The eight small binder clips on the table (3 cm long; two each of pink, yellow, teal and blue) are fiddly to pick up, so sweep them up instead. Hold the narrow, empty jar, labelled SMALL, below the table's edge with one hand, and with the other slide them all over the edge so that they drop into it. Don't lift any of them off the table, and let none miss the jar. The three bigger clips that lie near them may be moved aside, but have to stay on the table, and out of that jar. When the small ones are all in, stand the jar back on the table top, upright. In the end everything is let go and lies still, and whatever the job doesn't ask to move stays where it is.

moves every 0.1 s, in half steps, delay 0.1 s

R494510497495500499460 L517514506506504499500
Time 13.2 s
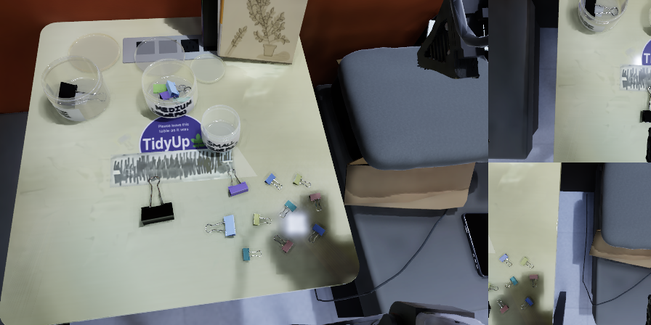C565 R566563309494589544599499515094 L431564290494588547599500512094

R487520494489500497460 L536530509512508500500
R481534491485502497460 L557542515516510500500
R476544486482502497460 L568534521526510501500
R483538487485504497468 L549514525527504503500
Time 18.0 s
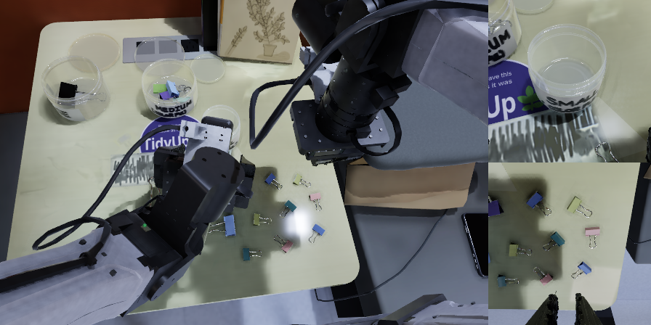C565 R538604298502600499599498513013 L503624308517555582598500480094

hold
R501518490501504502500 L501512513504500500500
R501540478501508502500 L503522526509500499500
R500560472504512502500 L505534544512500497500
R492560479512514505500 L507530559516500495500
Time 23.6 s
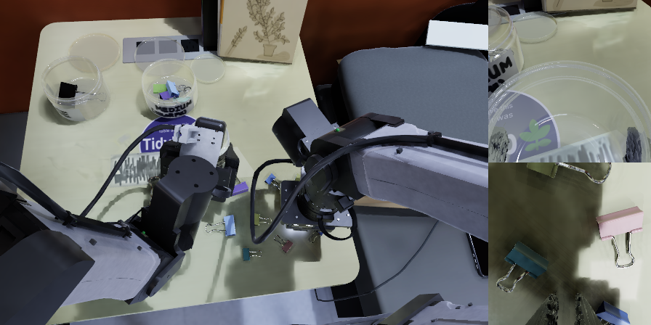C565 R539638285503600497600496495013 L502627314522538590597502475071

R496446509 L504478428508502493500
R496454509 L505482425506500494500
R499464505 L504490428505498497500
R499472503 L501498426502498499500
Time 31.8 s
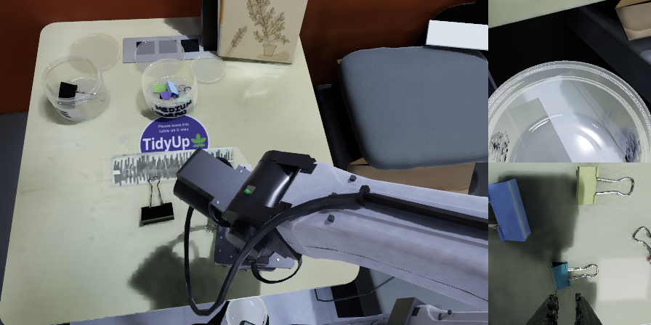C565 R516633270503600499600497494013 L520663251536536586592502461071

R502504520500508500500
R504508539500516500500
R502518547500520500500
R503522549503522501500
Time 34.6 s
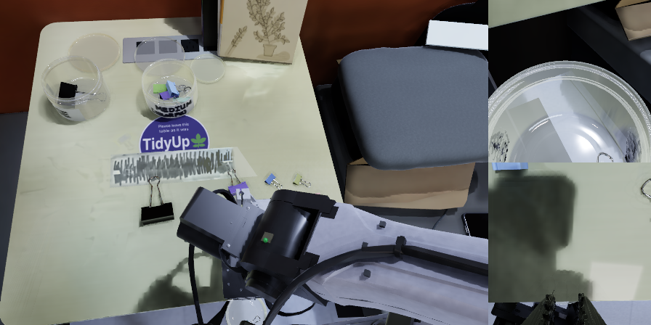C565 R519632263501600500600499505015 L520663251536536586592502461071

R530498547494504490500
R520496546496502493500
R514494556499504498500
R514496536
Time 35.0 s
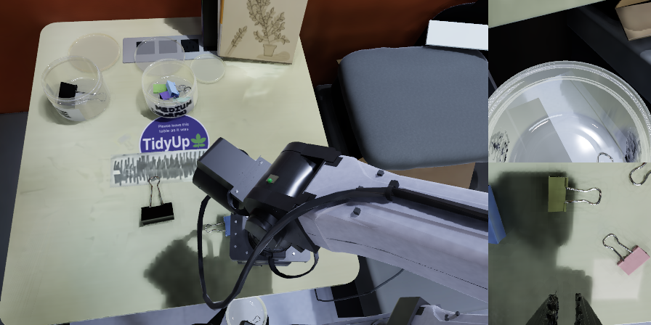C565 R521631274503600498600497496013 L520663251536536586592502461071

R508500525499500498500
R501504525
R497504530499502498500
R497504530502502499500
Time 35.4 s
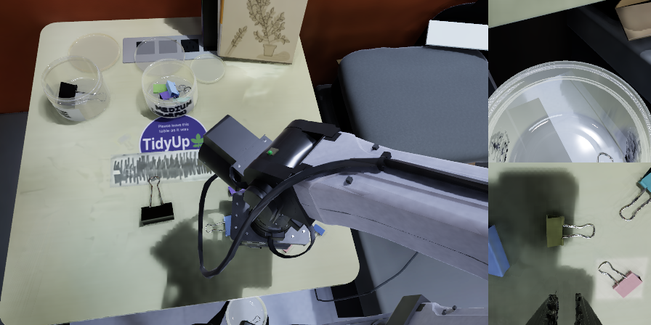C565 R521632278504600497600496494013 L520663251536536586592502461071

R495502526
R496502525504500502500
R496504525504502502500
R496504525
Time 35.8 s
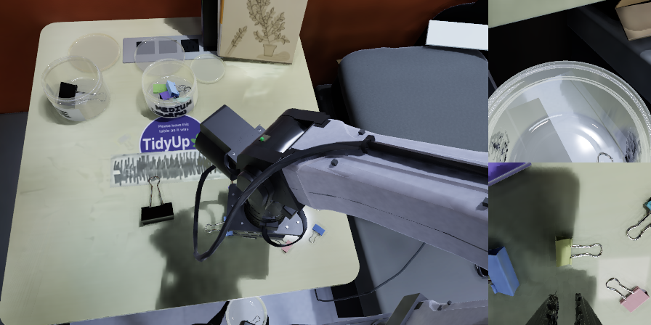C565 R520633281503600498600497492013 L520663251536536586592502461071

R496504525
R498500520
R501500513
R503498510
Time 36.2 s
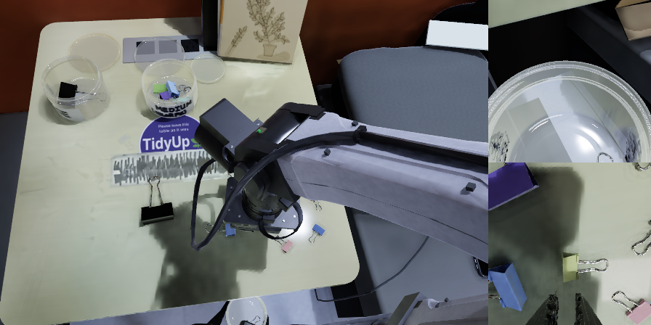C565 R519633283502600498600497491013 L520663251536536586592502461071

R504500507
R504500507
R504500507
R504500507
R503500505
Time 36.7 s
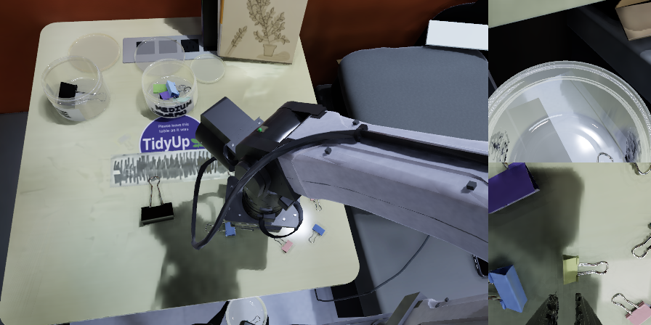C565 R519633284502600499600498491013 L520663251536536586592502461071

hold
hold
hold
hold
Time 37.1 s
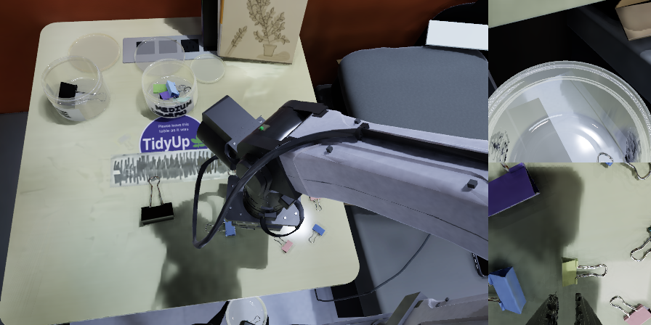C565 R519633284502600499600498492013 L520663251536536586592502461071

R505504520500504500500
R507508540502506499500
R508516549
R506524545
R507534512498498497500
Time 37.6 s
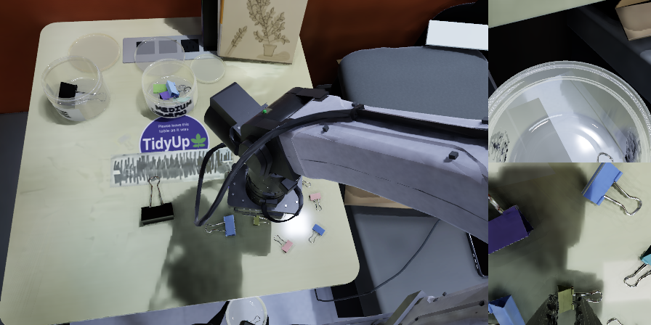C565 R520635290502600498599498488013 L520663251536536586592502461071

R508540486495494496500
R501520478502494499500
R500502477506496503500
R499498463505496504500
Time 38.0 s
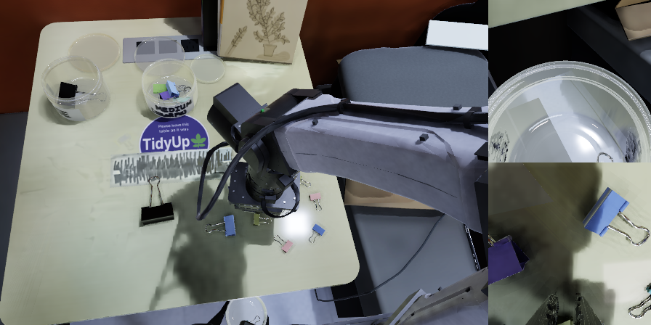C565 R520639291502600499599498490013 L520663251536536586592502461071

R501496453
R500498437
R501498426
R500498412
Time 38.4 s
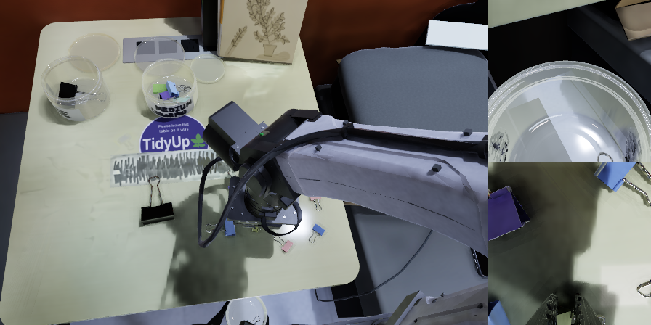C565 R519639283501600500600499494013 L520663251536536586592502461071

R502500404500508500500
R504500428500510500500
R507502429500512500500
R507502422500512500500
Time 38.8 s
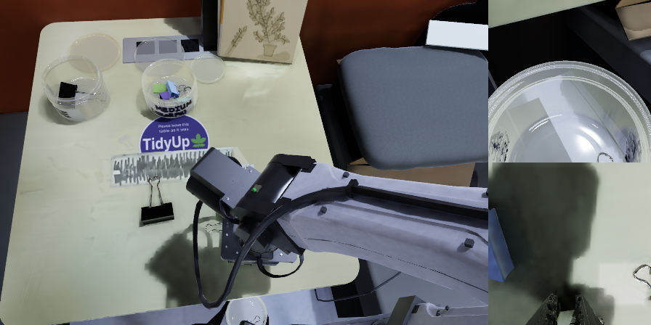C565 R518639272501600500600499495013 L520663251536536586592502461071

R510502429500510500500
R521502425497510495500
R532502424497512490500
R535504433496512489500
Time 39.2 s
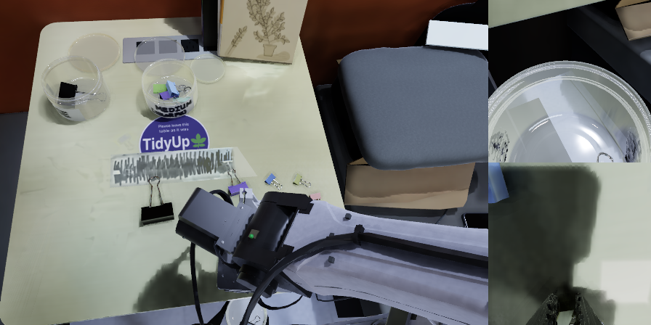C565 R517639261501600501600499495013 L520663251536536586592502461071

R536504439497510490500
R537504448497512490500
R523486464499510494506
R509470476499508498506
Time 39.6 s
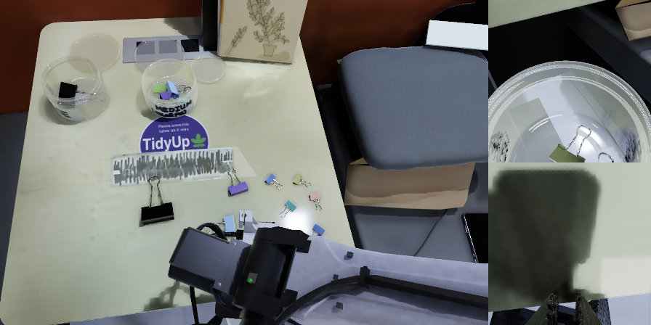C565 R517639254501600500600499495015 L520663251536536586592502461071

R538466498497522495500
R562464515499534494500
R574472515497536490500
R584478521496540489494
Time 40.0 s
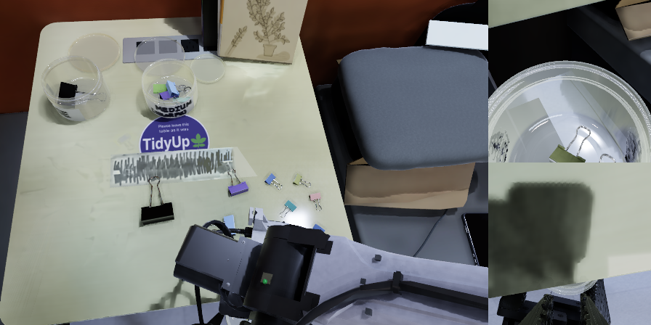C565 R520633258499600501598501482019 L520663251536536586592502461071

R591486521493542488494
R580486534494542490500
R566490533496536493500
R548494527496526493500
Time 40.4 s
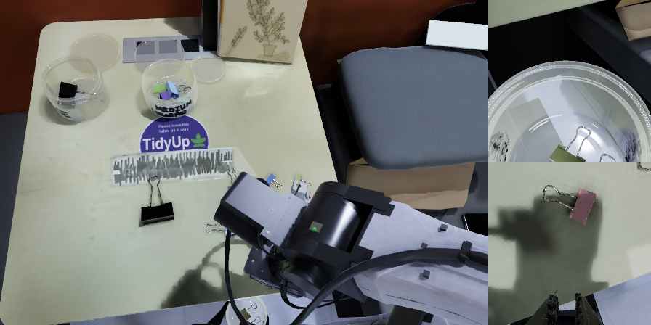C565 R528631266500600500591500459013 L520663251536536586592502461071

R531494514497514495500
R519498512498510497500
R512502512498510497500
R509506516497512495500
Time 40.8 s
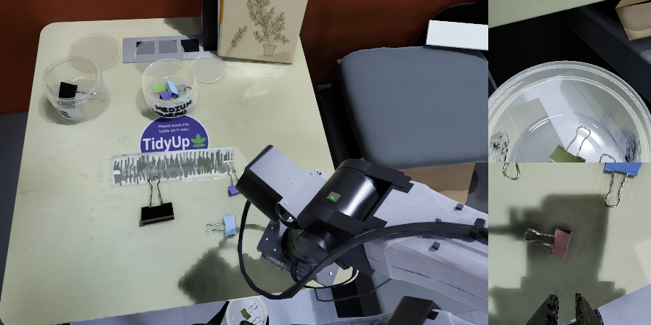C565 R531631270501600500587500451013 L520663251536536586592502461071

R505508516498510497500
R500506516499510498500
R498504517501510502500
R498504517501510502500
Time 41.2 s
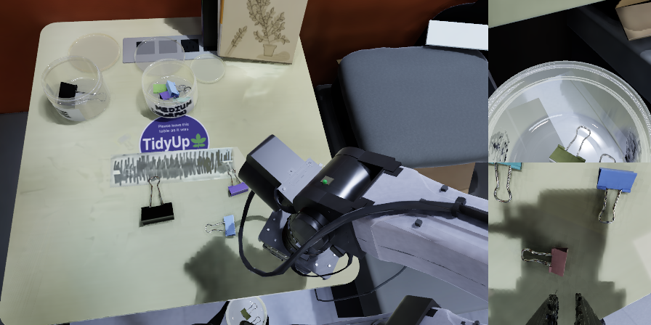C565 R532632272502600498585497448013 L520663251536536586592502461071

R498504517501510502500
R498502513500508500500
R497500506
R497498502
